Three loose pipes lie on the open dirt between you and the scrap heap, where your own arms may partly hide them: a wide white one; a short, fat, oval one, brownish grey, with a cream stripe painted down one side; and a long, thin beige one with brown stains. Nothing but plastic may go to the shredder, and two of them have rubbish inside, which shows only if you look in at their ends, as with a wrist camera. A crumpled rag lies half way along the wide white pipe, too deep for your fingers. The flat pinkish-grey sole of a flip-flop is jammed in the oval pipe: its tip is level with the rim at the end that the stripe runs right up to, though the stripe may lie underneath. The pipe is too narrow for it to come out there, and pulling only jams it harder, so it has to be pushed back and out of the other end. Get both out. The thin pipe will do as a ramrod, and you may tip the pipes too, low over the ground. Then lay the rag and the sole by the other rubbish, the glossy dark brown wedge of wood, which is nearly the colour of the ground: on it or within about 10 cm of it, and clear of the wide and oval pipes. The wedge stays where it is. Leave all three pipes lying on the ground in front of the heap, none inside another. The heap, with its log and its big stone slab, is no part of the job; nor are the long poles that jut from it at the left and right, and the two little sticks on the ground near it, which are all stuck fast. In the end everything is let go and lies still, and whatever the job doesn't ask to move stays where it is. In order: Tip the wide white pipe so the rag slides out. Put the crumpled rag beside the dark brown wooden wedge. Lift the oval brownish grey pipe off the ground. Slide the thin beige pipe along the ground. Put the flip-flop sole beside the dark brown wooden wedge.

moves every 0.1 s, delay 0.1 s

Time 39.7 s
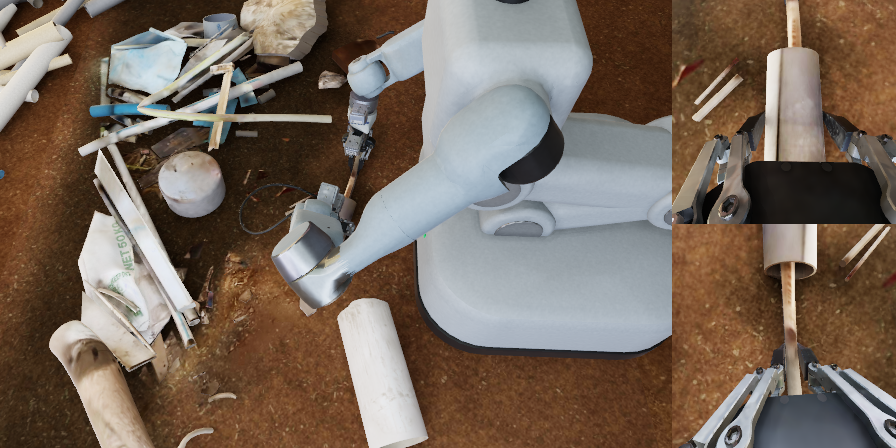C559 R515823482492595469403500525018e599705521 L503823442516587547595500469073e495691344

R491499476
R495499486
R498499495
R503500512
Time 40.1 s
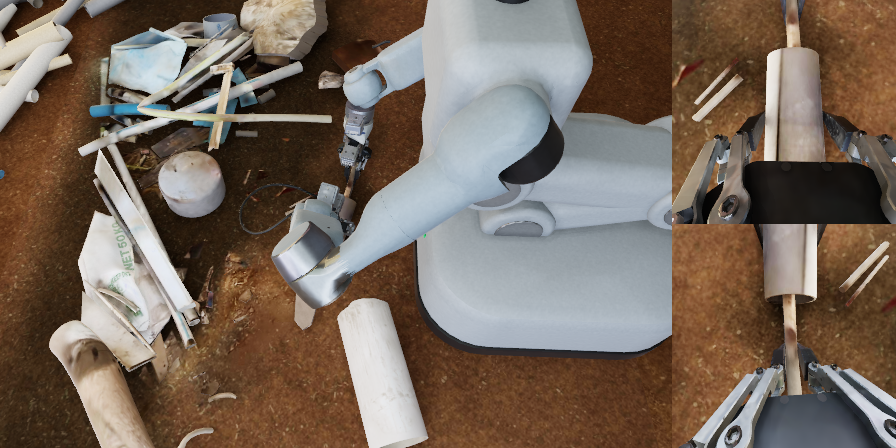C559 R513823474492595468403500525018e597708518 L503823442516587547595500469073e495691344

R506500524
R510501535
R512502538
R511502531
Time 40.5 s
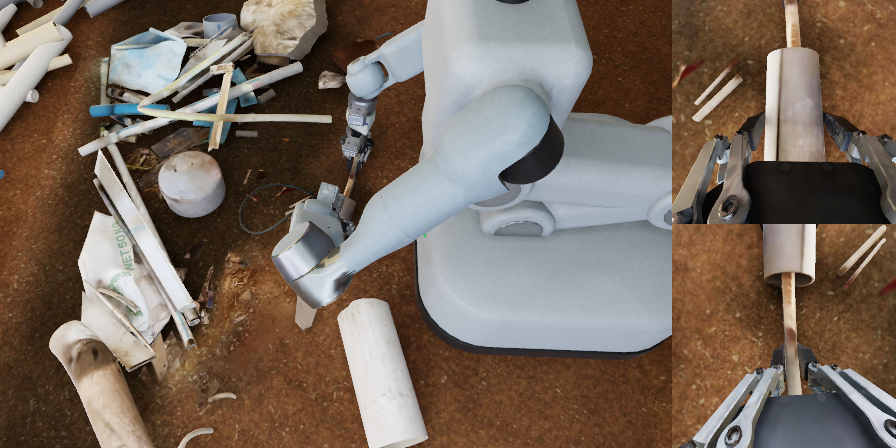C559 R515822483492594468403500524018e598705522 L503823442516587547595500469073e495691344

R510501532e503485516
R511500534e503484517
R509502531
R510502529
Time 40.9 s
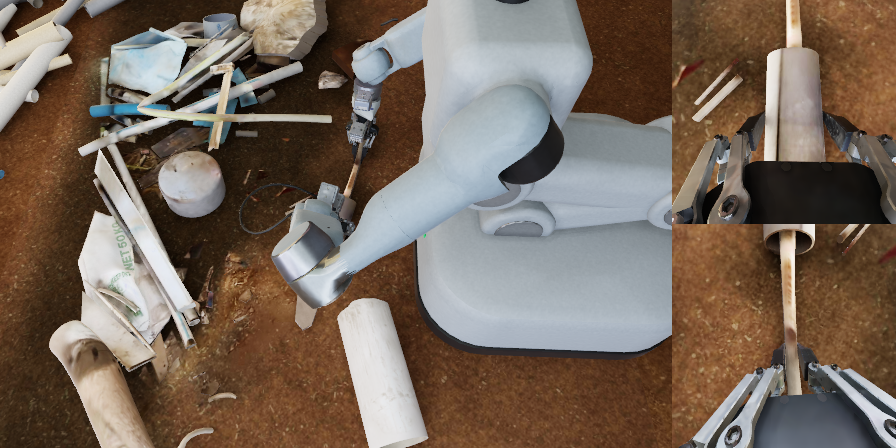C559 R519822495492594468403500525018e600700527 L503823442516587547595500469073e495691344

R511501532
R508501528
R508501526
R509500529
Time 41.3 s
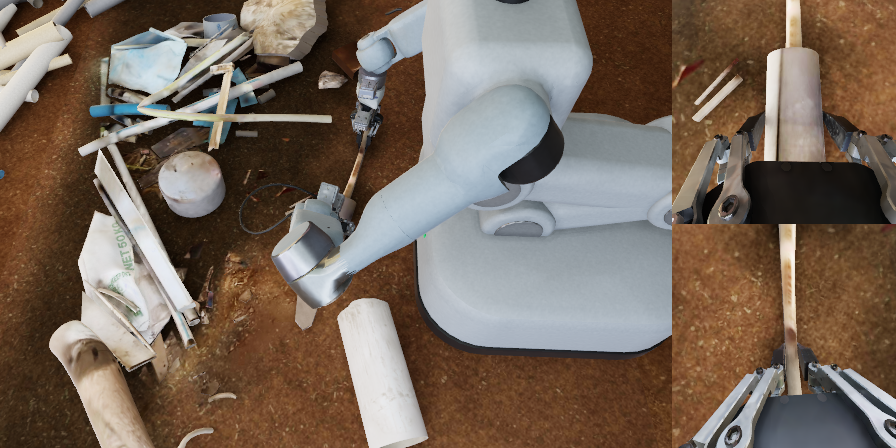C559 R522822504492594468403500525018e601696531 L503823442516587547595500469073e495691344

R512501537
R511501535
R510501532500501500490
R509501531
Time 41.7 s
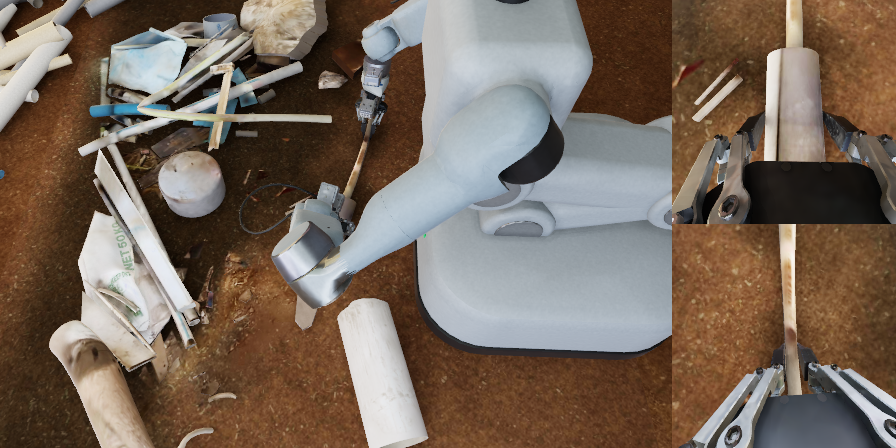C559 R526822516492594468403500524018e601692534 L503823442516587547595500469073e495691344

R509501530
R509500527e497490510
R508500525e497491509
R509501523500500500490
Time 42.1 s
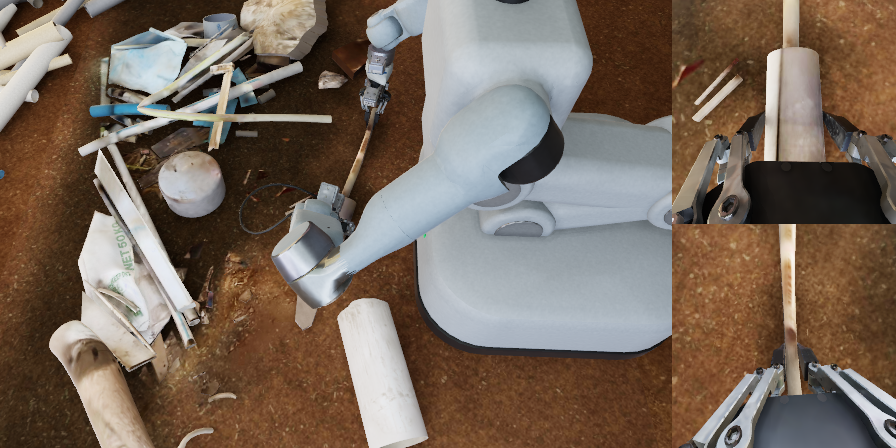C559 R529822526491594467403500525018e600689536 L503823442516587547595500469073e495691344

R508502520
R506501521
R502500513
R501501511
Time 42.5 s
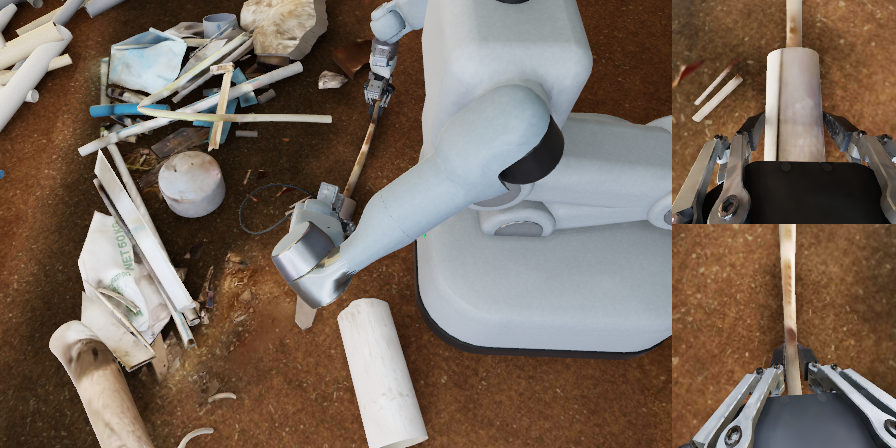C559 R532823533492594467403500525018e600688538 L503823442516587547595500469073e495691344

R501501511
R501501511
R500501510
R499501509
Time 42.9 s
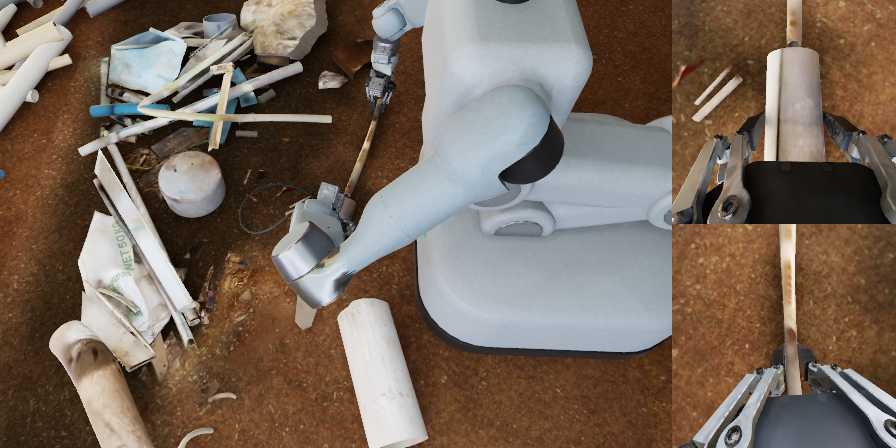C559 R533824536492594467403500525018e599688538 L503823442516587547595500469073e495691344

R499501508
R500501508
R500501509
R500501507
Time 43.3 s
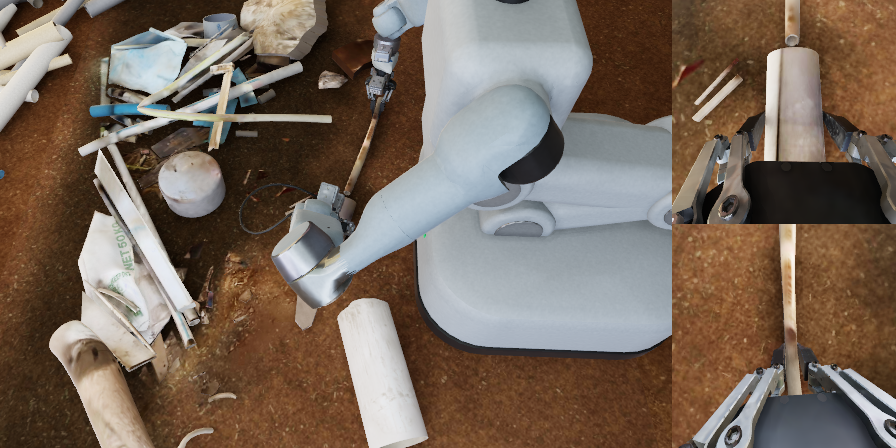C559 R533824538491594467403500525018e598688539 L503823442516587547595500469073e495691344

R499500504
hold
hold
hold
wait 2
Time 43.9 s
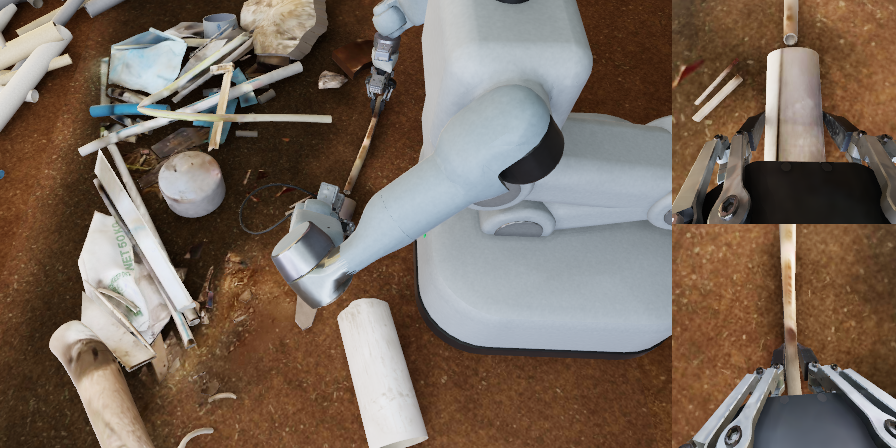C559 R533824539491594467403500525018e598688539 L503823442516587547595500469073e495691344

hold
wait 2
R500500500500500500529 L500500500500500500522
R500500500500500500529 L500500500500500500522
R500500500500500500524 L500499500500500500519
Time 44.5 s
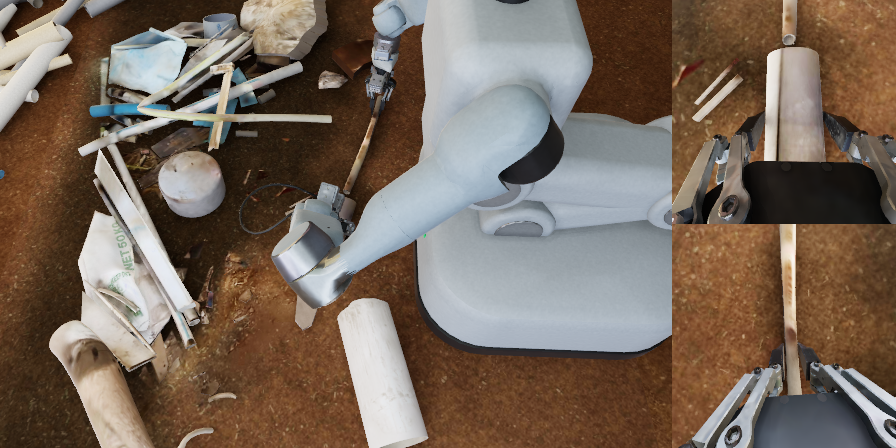C559 R533824540491594467403500525030e598688539 L502823442516587547595500469081e495691344

R500500500500500500507 L500499500500500500506
hold
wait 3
R500488500 L499488497
R500476500 L498477494
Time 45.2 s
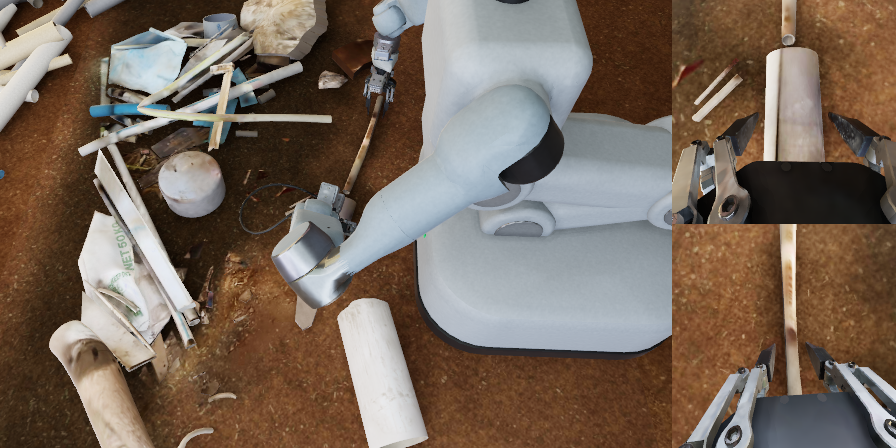C559 R533823539491594467403500525045e599687539 L503822441516587547595500469094e495690343

R498464490 L495464487
R496459479 L493456482
R491461465 L490458471
R489465458 L489463465e508471458
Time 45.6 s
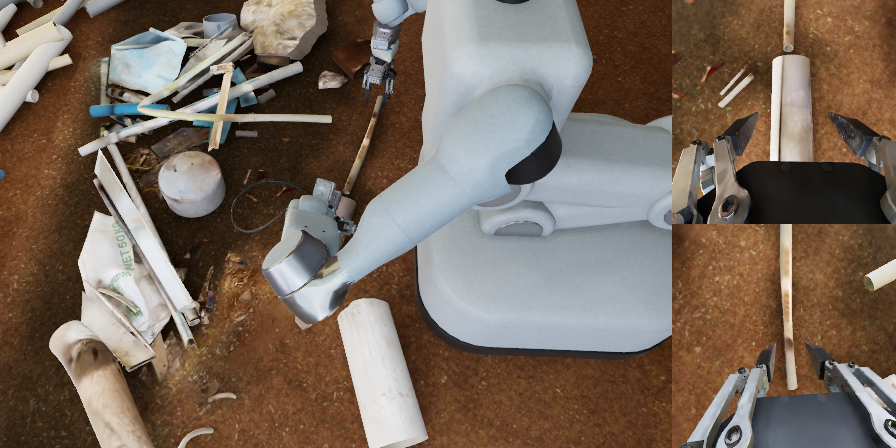C559 R531810535491594468404500526045e603679542 L500808434515587547595500469094e493680332

R488476457498499501506 L489476463501500500500e512479463
R489486461498499501506 L488484469502498500500
R491492465e499501500 L489488472
R491496463498500500508e497505499 L489493471500498499500
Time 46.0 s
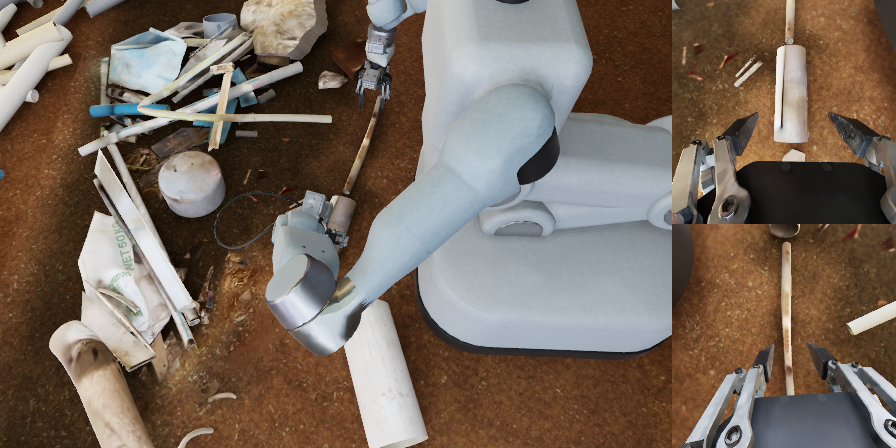C559 R527802520491594467403500526050e606676542 L495799419515586548596500470094e497671319

R489499462497500501507 L488495472501497499500
R488501461497500501505 L487497469501497500500
R493500475 L491499479
R492499476499500501507 L492499481500498500500e511498488
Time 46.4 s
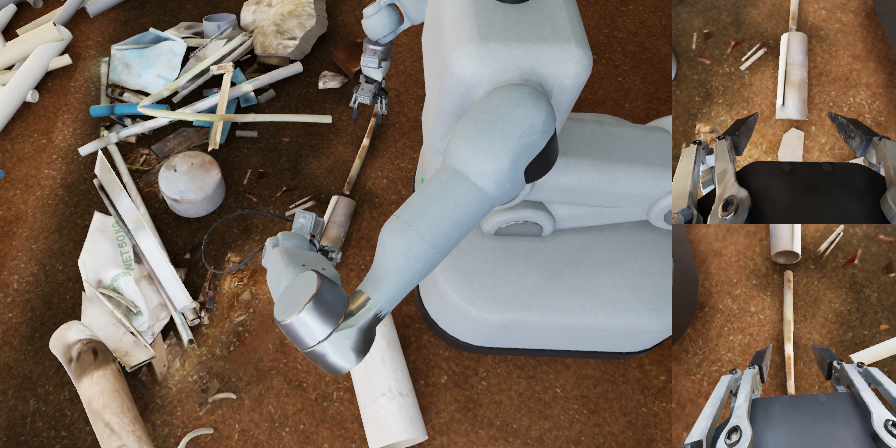C559 R523801506490593464404500527057e605680540 L491797408514586550596500474094e501666311

R491501471499501501507 L491497477501498500500e514497485
R488500461497500501505 L487498470501497500500
R492500475 L491499482
R492499475499500501507 L491499483500498500505
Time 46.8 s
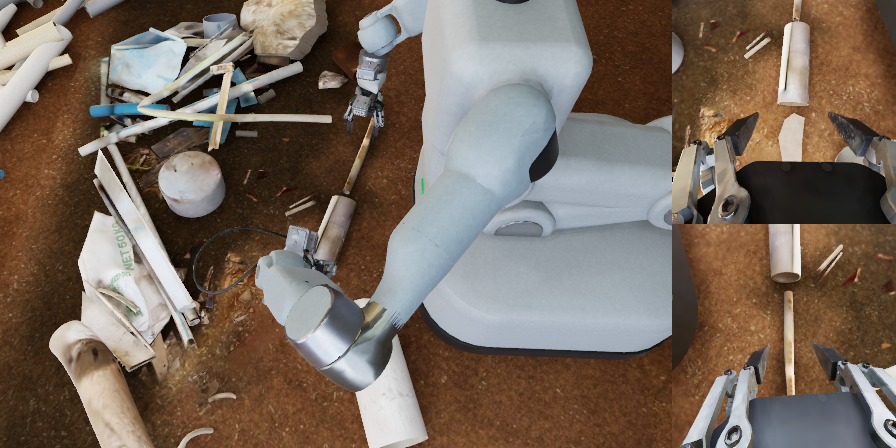C559 R519802495489592463404499527064e604685538 L487796399513585551597500476094e506664306

R491501470499501500507 L491498479500498500505
R489500460 L487498472500497500500
R492499476 L491499482
R493499475498500501507e494509496 L492499482500498500500
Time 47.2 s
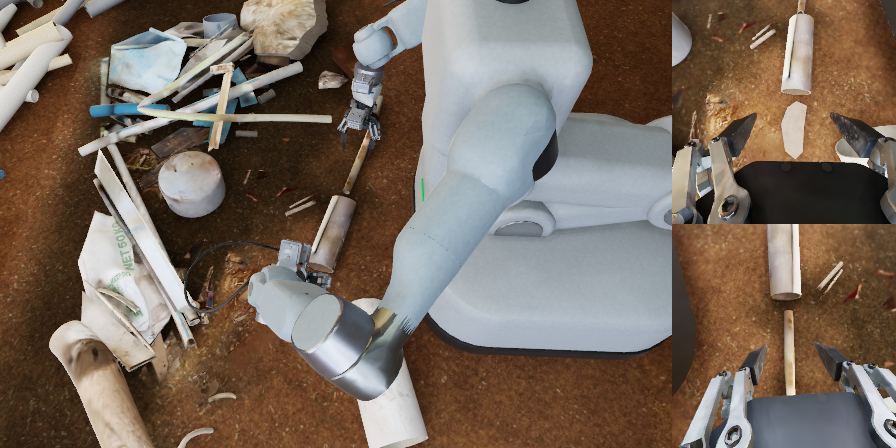C559 R516802484488592462404500528070e602691535 L484795391511584552598500479098e509662302

R491501470498500501506 L492498480
R489500461 L489499473500497500500
R492499476 L492499484e509500493
R493499476498500501507 L493499484e509501494
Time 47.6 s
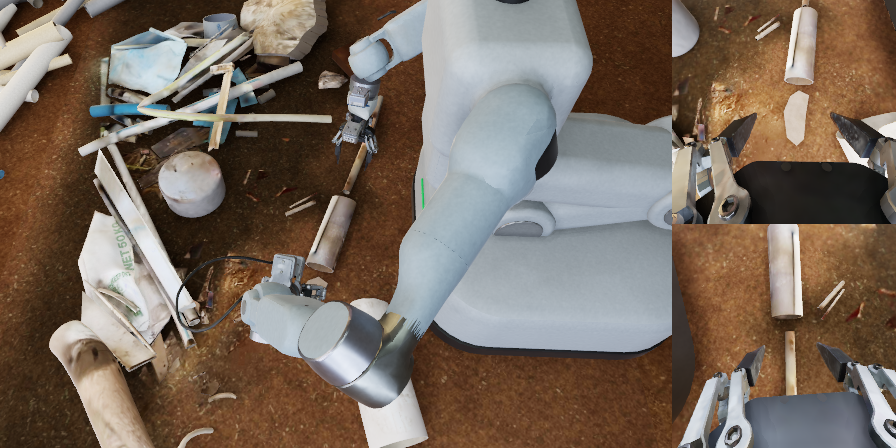C559 R512803473487591460404499529076e599696531 L481794384510584553598500481098e512660300

R491501471498501500507 L492498482501498500500
R490500465498501500505 L489499476500497500500
R489500466498500501507 L490499476500497500500
R489500463498500501506 L489498478
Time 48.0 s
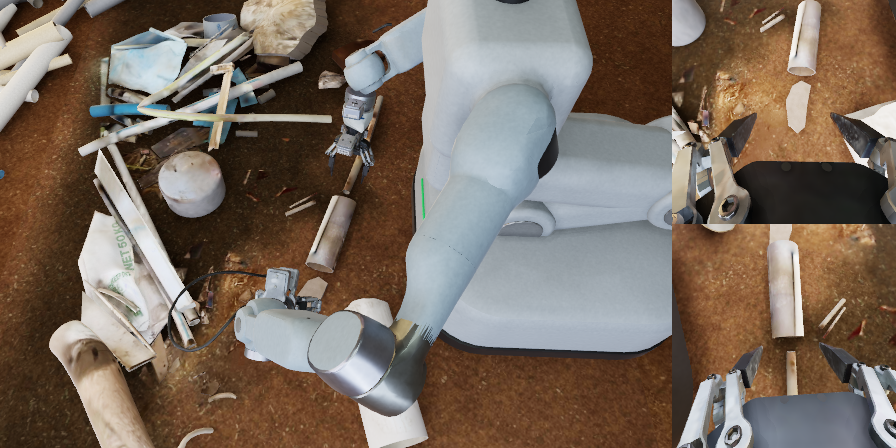C559 R509803462487590459405499530083e597702527 L478793376509584554599500484098e515660297

R491501469 L490499479500498500500
R490500469498501501506 L490498480501498500500
R489501467498501501505 L490498479501498500500
R492501472 L491499481
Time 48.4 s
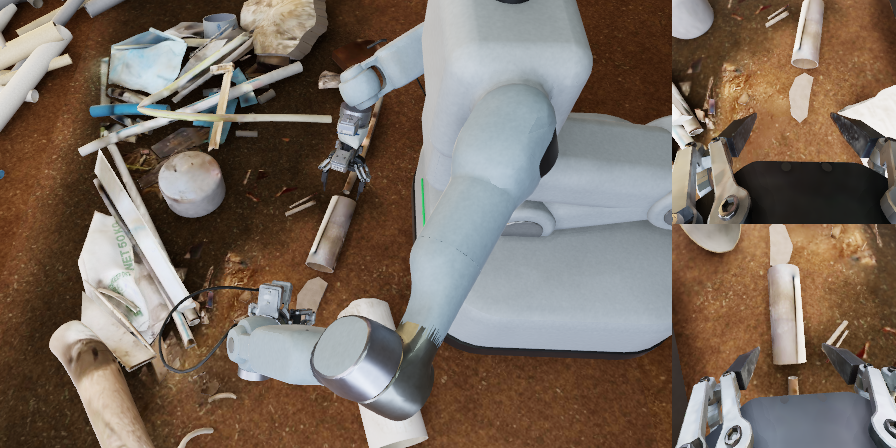C559 R505803449485589457405499531091e594708520 L475792369508583555599500486098e517659296

R492500472 L492498482500498500500
R490501469499501500500e495517473 L491497481
R492500474e499514474 L492499483500498501500
R493501475498501500500 L491499485e506502497
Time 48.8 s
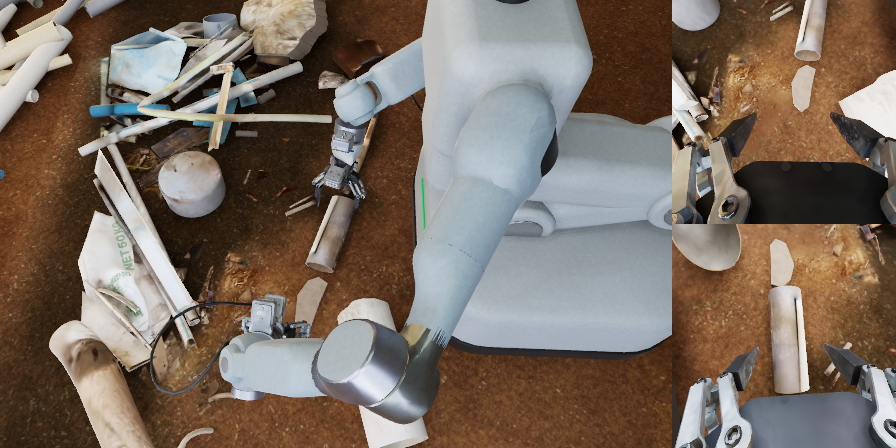C559 R501803437485588456405499531092e590714512 L472791361507583556599500488098e518658295

R489502473 L492498483500498500500
R490500465498500501500 L491499481
R490500467e494512472 L493499482501498500500
R491501470498501500500e495511471 L494499485
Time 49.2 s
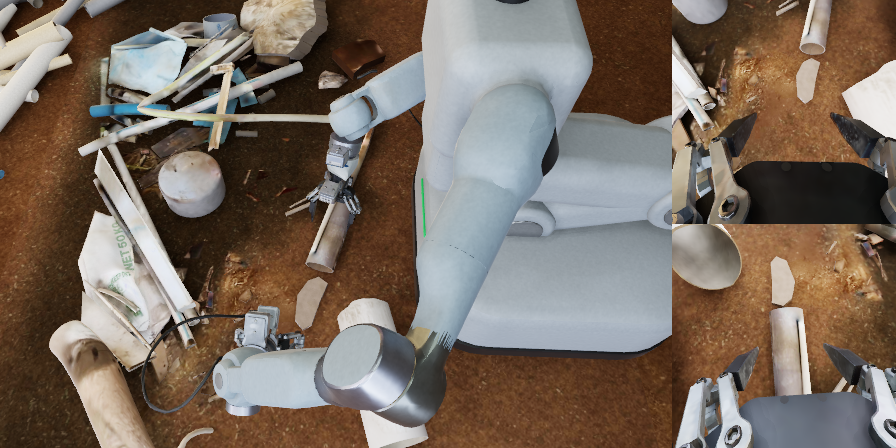C559 R497804426483587454405499532092e588719503 L469790355505582557600500490098e520658294

R492500470 L495500484500498500500
R492502476 L495500487
R492501475499500500500 L496500489
R493501477 L496500491
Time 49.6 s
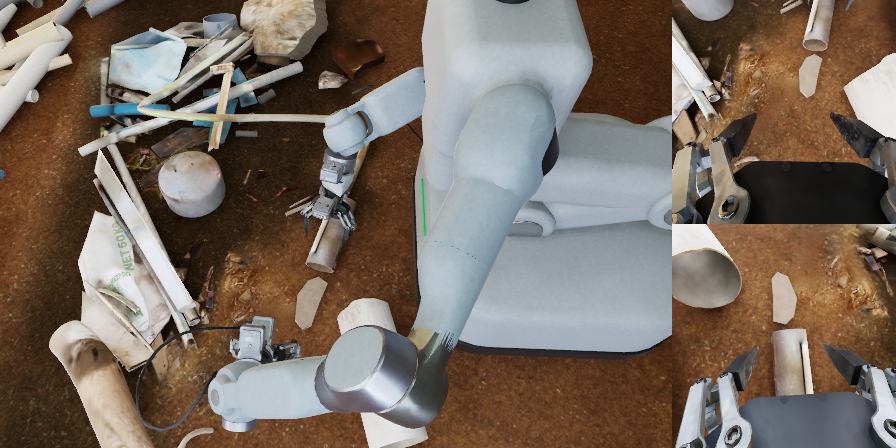C559 R494804414483586453406500533092e585723494 L467790350504582557600500492098e520658294

R494501479499500501500 L497500492500499499500
R494501481 L498500495
R495501483
R497500490
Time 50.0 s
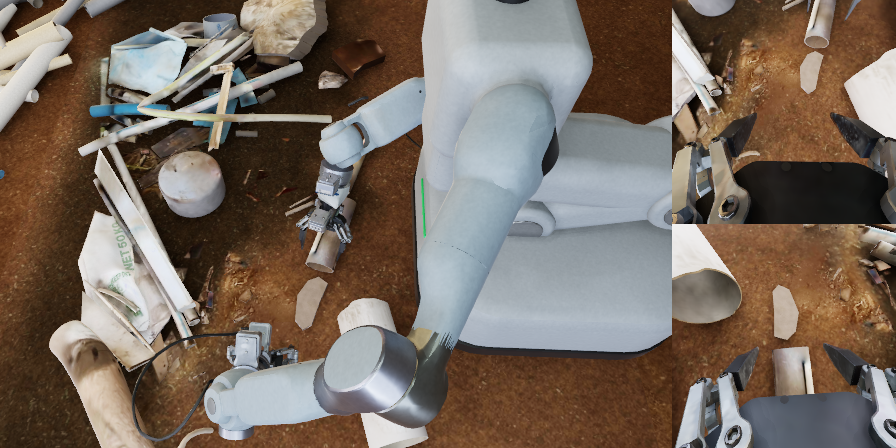C559 R491805406482586452406499533092e582724489 L466790347504582557600499493098e520658294

R498500491499501500500
R497501491
R498500491
R497500493
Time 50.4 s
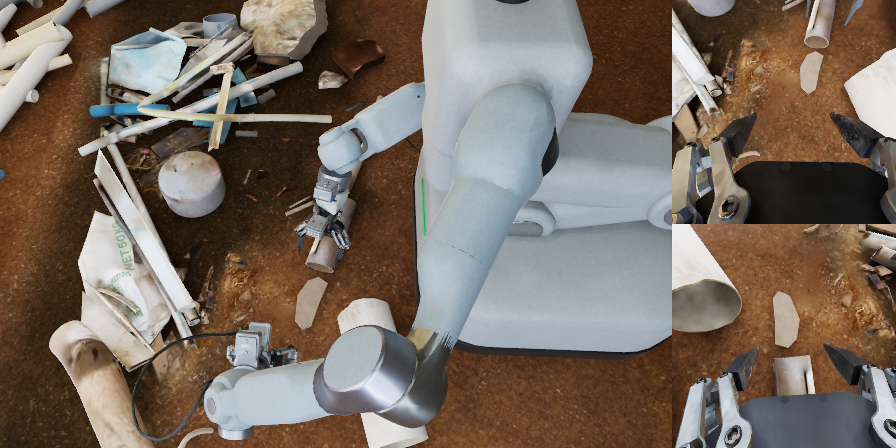C559 R490805403482585451406499534092e581725486 L466790348504582557600499493098e520659294

R497500493
R498500494
R498500493
R498500493
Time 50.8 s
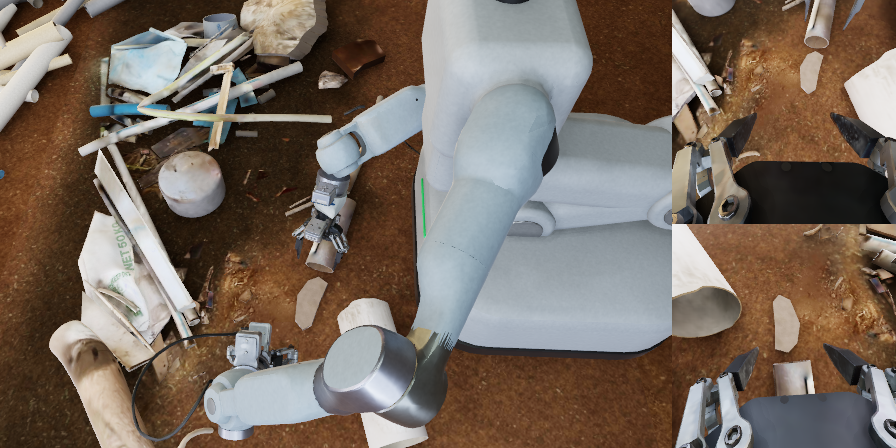C559 R490805400482585451406500534092e580726484 L466790348504582557600499493098e520659294

R499500495
hold
Re498500504
Re498500504
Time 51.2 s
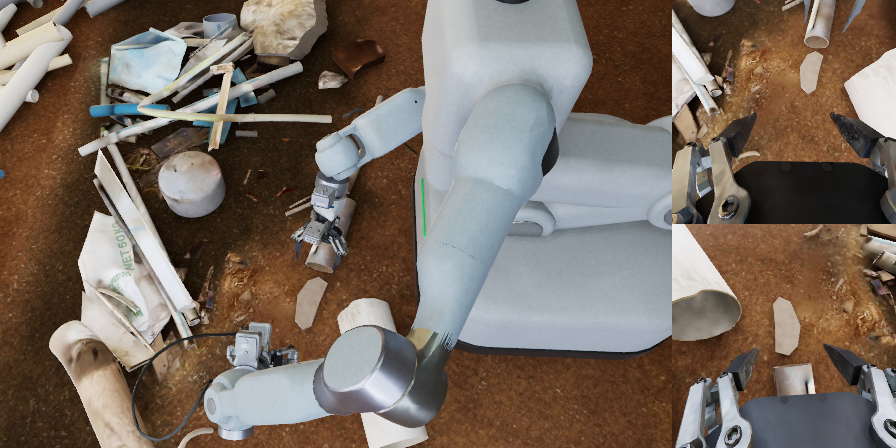C559 R489805399482585451406500534092e579726484 L466790348504582557600499493098e520659294

hold
hold
hold
R497510493499501500500
R495520486
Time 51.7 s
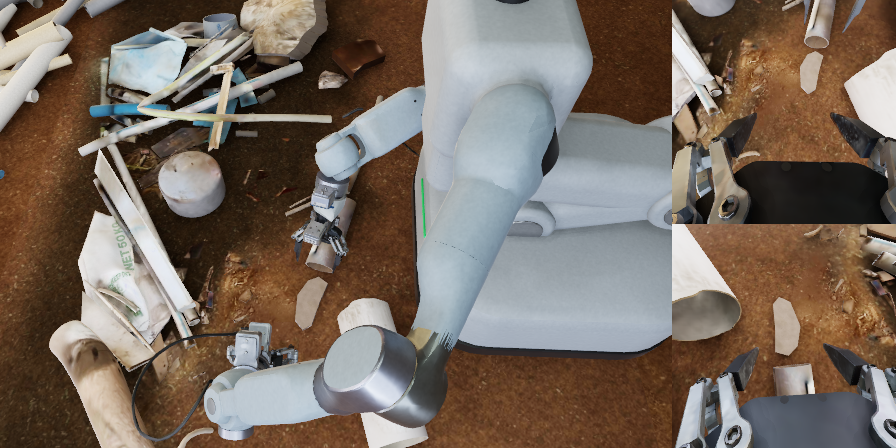C559 R489805398481585451406499534092e578726483 L466790348504582557600499493098e520659294

R494528482499502499500
R493530481500503500500
R496524486e485502494
R497520489e482502501
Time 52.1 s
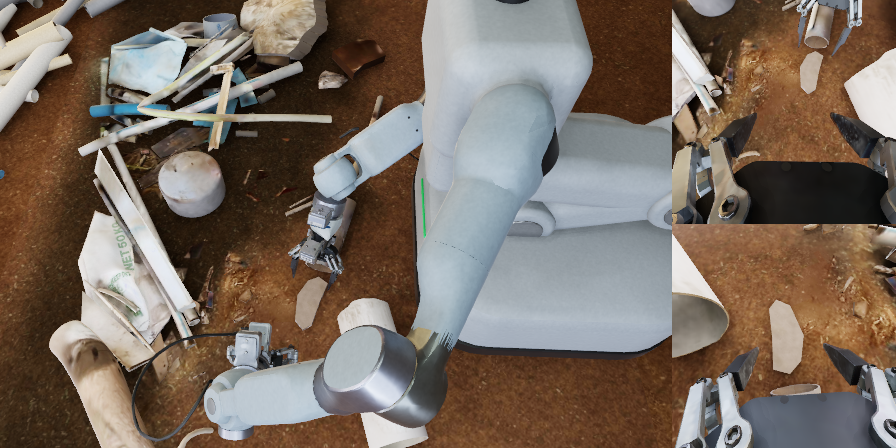C559 R486815391480584450407499537092e575727476 L466790348504582557600499493098e520659294

R495521492
R496520489
R497519489
R498511494500500499460e487501501
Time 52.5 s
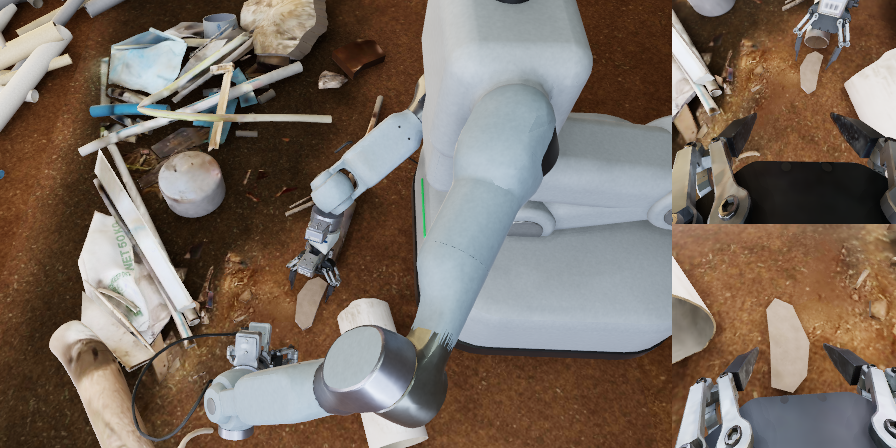C559 R484823387479585451407499537092e569727474 L466790348504582557600499493098e520659294

R500504498500501499460e491500507
R499501502500500501460
R500500501500500500460
R500500501500500500460
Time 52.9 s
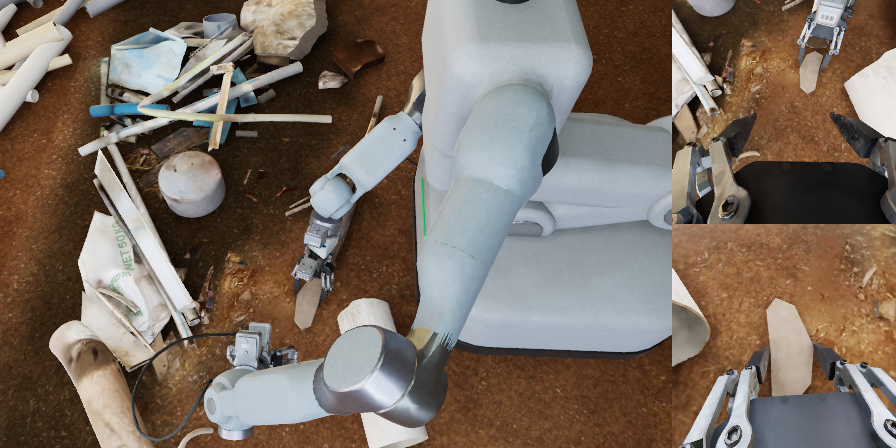C559 R484825386480584451407500538062e566727475 L466790348504582557600499493098e520659294

R500500501500500500460
R500500500500500500460
R500489501
R501477503
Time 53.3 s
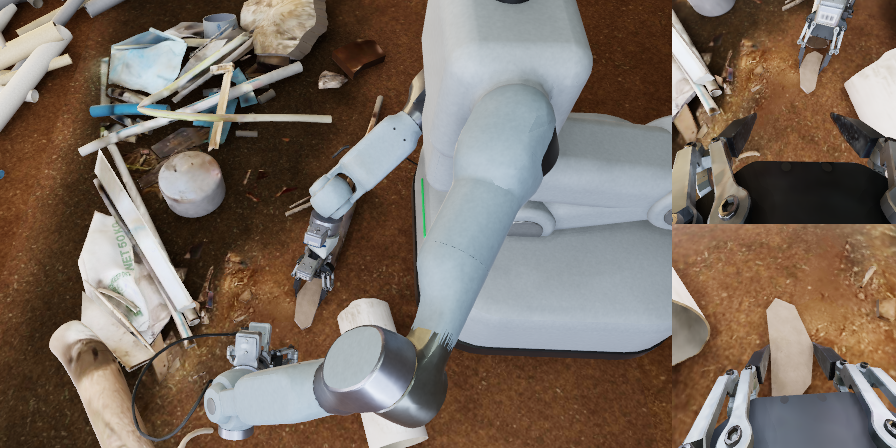C559 R484824386480585451407500538062e567727476 L466790348504582557600499493098e520659294

R501462503
R503454505e504498524
R502459504e502498523
R501468503
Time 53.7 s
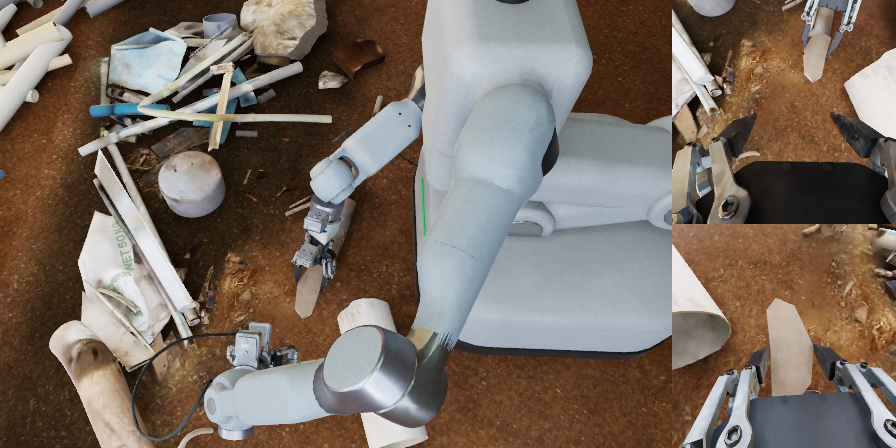C559 R485811389480585452408500538062e569727482 L466790348504582557600499493098e520659294

R501482500
R501494499
R502500499
R502500499
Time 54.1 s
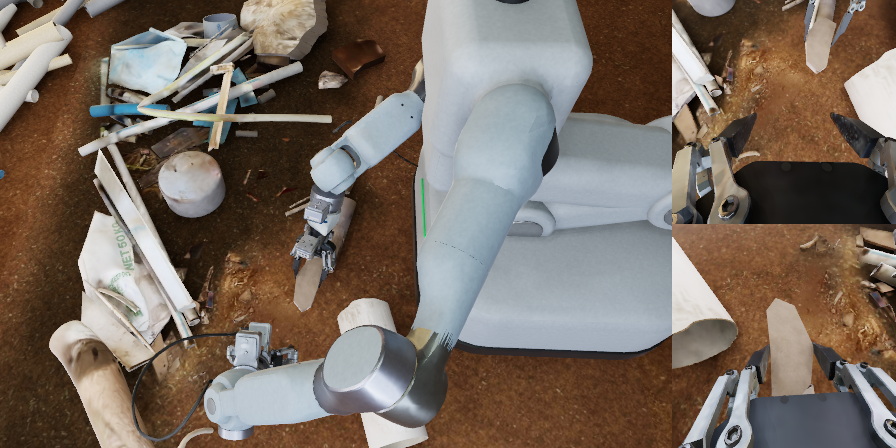C559 R485805390479585451407499538062e569727485 L466790348504582557600499493098e520659294

R502500499
R502500499
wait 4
R504499512500501500490
R507499523500503500490
R508500534500505500490
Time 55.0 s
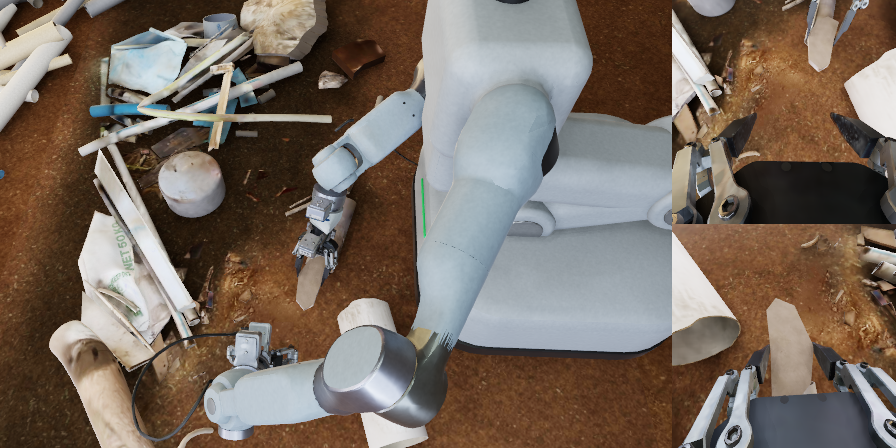C559 R487805392479585451408500538062e571726487 L466790348504582557600499493098e520659294

R508498535500505500490
R509497536500505501490
R508497536500505501490
R510498536500505500490
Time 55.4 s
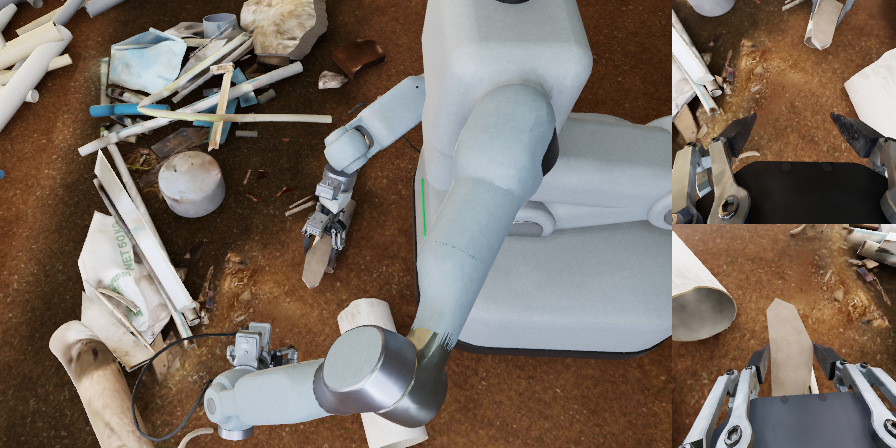C559 R491804406476585452410500544062e580723495 L466790348504582557600499493098e520659294

R508497537501505500490
R505498524501503501490
R504498523500504501490e521493502
R507497529499505500490e527490503
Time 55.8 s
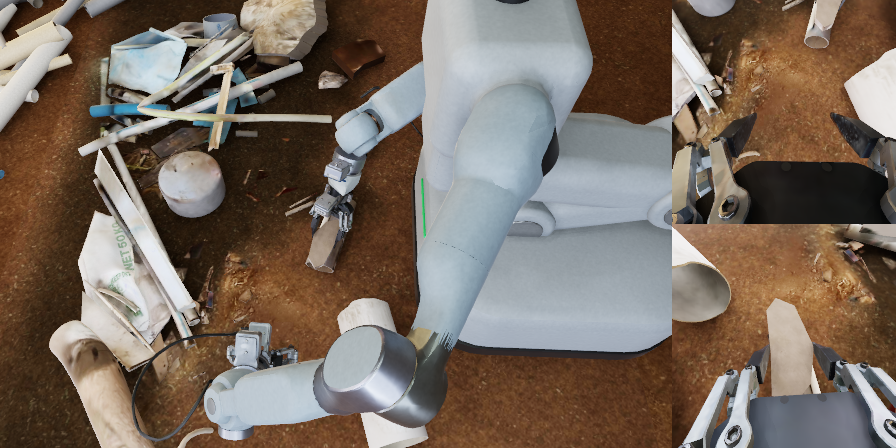C559 R495804418474585454413500549062e589719502 L466790348504582557600499493098e520659294

R509499538500505500490
R505499526501503500490
R505499525501503500490
R507497529500504501490e523488502
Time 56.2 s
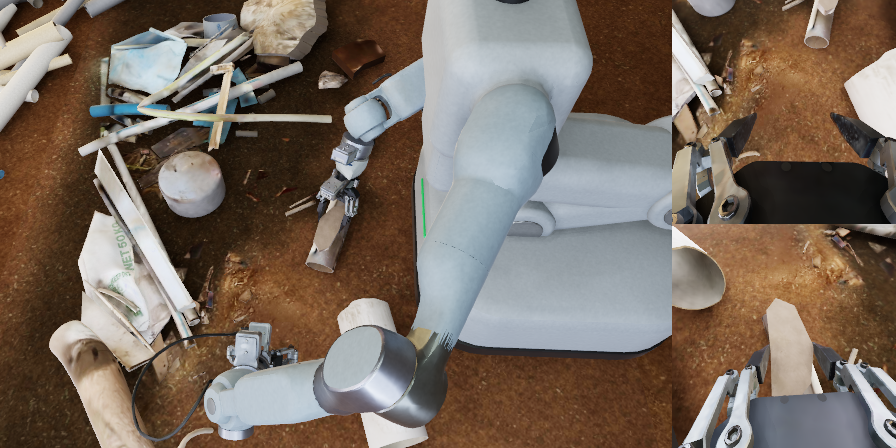C559 R498803429472585455415501553062e597715504 L466790348504582557600499493098e520659294

R509499539501506501490e528485502
R506499525500504500490
R506499525501503500490
R507498531500504500490
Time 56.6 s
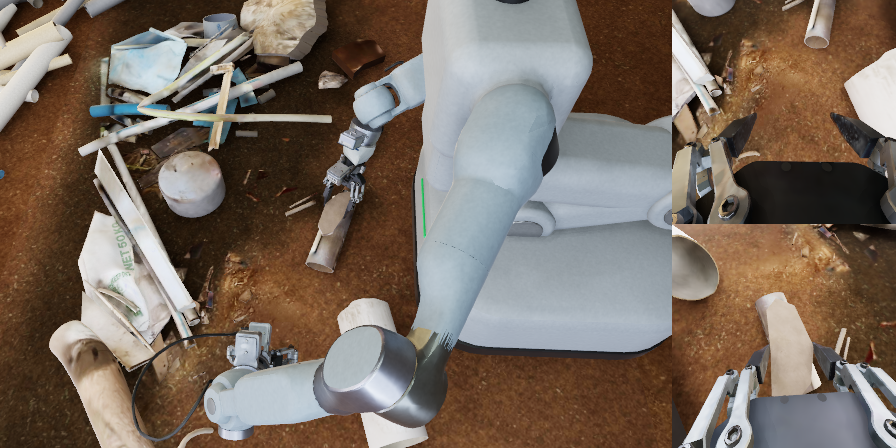C559 R501803440469585456418500558062e605711506 L466790348504582557600499493098e520659294

R510499538501505500490e522484503
R505500527501504501490e516491498
R506499524500504500490
R508498530500504500490
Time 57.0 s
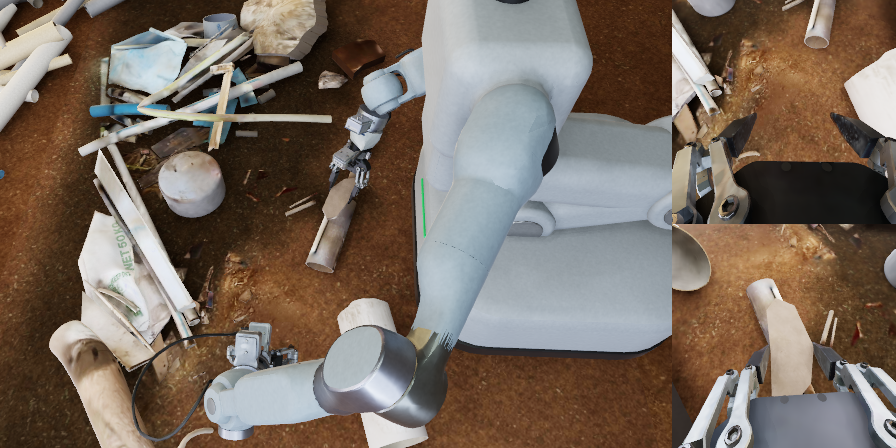C559 R505802451467585458422500562062e611706507 L466790348504582557600499493098e520659294

R509499540501505500490
R506499526501503500490
R506499526501503501490
R507497530500504501490
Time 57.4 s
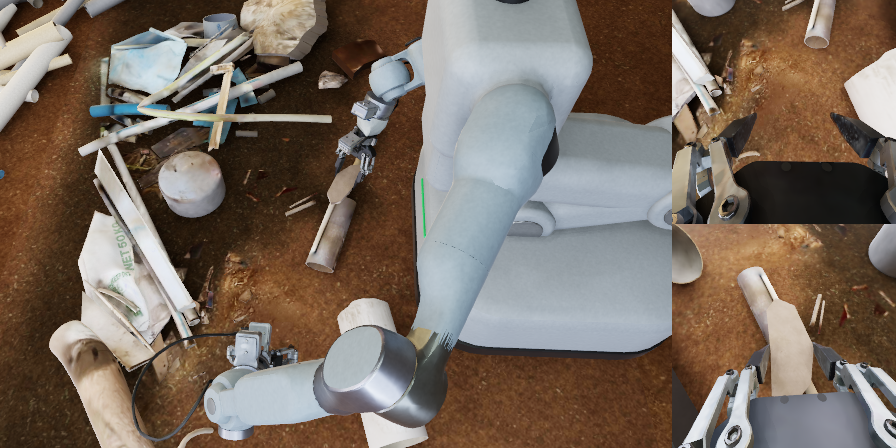C559 R508801462465584459425501566062e616701510 L466790348504582557600499493098e520659294

R511500540502505500490
R506500527502503500490
R507500526501504500490
R508499531500505500490
